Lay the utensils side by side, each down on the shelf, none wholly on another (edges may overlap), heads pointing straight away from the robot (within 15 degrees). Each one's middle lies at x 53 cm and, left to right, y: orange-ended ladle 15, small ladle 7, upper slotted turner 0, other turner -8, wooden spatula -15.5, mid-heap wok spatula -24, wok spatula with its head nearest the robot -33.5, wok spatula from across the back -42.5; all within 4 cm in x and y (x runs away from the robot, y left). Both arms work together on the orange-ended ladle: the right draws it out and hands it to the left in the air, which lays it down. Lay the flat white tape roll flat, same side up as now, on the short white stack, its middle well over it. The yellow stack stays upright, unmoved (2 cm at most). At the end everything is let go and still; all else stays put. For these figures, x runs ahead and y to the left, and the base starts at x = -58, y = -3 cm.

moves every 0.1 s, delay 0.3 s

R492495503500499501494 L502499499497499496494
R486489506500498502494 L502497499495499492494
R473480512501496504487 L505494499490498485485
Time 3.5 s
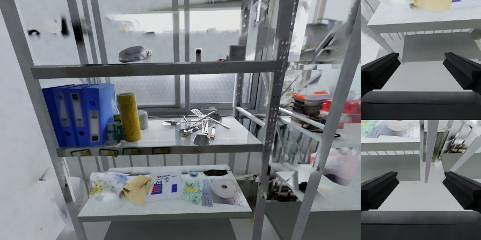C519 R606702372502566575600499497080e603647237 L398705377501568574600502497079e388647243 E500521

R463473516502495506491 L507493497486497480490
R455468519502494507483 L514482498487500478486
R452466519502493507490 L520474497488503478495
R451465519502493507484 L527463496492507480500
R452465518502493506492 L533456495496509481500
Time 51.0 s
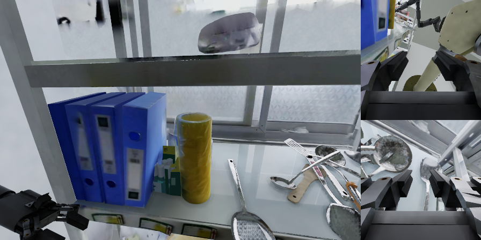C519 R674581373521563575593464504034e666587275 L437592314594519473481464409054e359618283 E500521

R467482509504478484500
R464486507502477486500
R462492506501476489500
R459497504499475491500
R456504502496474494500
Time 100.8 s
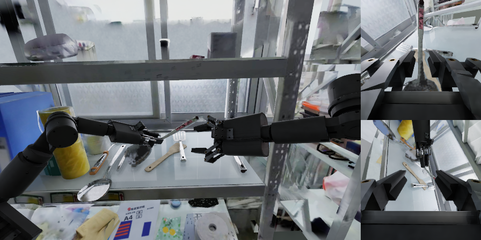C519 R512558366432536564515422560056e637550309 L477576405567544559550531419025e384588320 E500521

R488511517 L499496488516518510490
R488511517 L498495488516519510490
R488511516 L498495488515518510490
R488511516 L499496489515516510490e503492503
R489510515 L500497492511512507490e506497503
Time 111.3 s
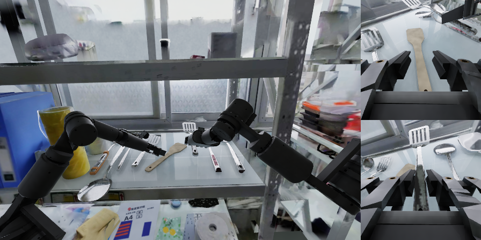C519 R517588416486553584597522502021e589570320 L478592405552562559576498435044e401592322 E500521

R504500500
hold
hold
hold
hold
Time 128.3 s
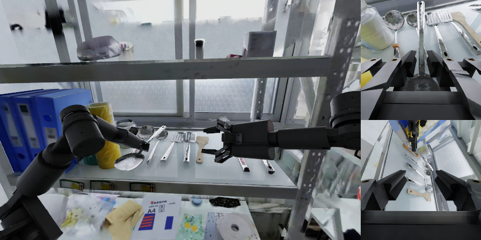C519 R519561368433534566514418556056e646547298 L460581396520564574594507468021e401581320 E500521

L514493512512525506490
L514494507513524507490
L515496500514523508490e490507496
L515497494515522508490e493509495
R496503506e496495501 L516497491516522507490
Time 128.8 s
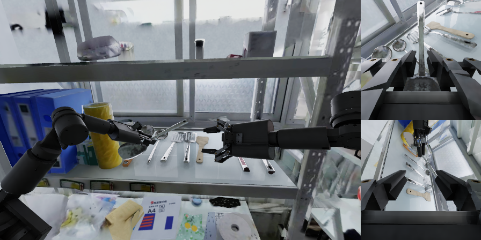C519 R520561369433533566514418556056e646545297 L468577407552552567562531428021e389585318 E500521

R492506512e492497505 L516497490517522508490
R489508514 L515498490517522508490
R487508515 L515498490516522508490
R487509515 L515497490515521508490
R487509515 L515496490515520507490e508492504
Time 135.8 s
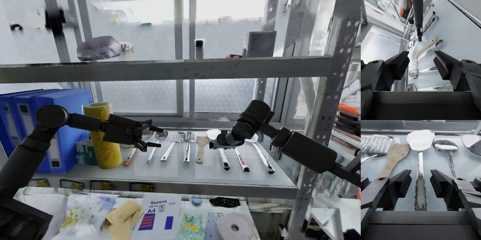C519 R547595419504559580600500495038e604560315 L480569393583541538486581444049e388585317 E500521

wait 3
R500493495
R499486490
R500475481501499500500
R501469474
R505468465504496500500
R509471457507493500500
R513476457507493500500
R513479460507493500500
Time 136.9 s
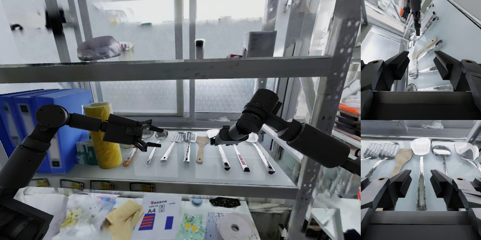C519 R546584409502558582600500498038e608555314 L480569393583541538486581444049e388585317 E500521

R510485471505495500500e524501494
R507490481503497500500e514501496
R503496491
R501499498
hold
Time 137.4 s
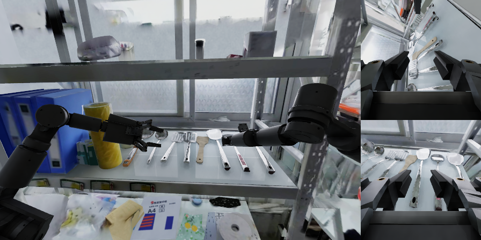C519 R551573390492548587600500509038e624552310 L480569393583541538486581444049e388585317 E500521

hold
hold
hold
hold
hold
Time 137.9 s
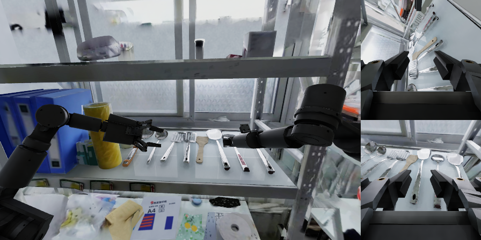C519 R551573388491548587599500510038e625552310 L480569393583541538486581444049e388585317 E500521

hold
hold
hold
hold
hold
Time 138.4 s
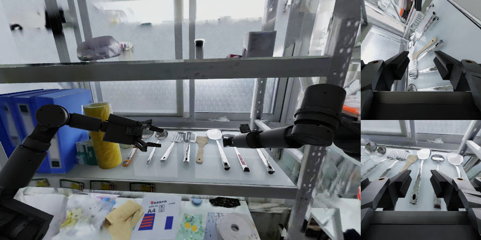C519 R551573388491548587599500510038e625552310 L480569393583541538486581444049e388585317 E500521

hold
hold
hold
hold
hold
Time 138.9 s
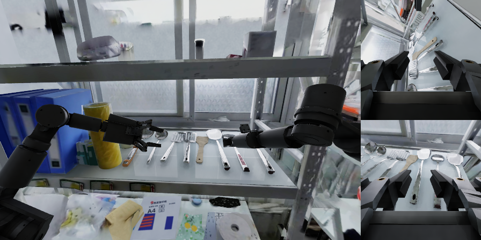C519 R551573388491548587599500510038e625552310 L480569393583541538486581444049e388585317 E500521

done
